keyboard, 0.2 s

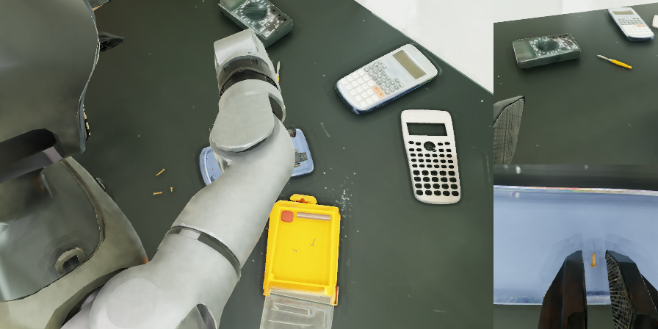R 10 677 388, 1 100 -1, -97 1 -23, 12. L -191 544 533, 91 28 31, 35 -8 -94, 82. Camera 695, 0 88 48, 100 0 0

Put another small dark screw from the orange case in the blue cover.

R> d12 r16 s14 k1 e4
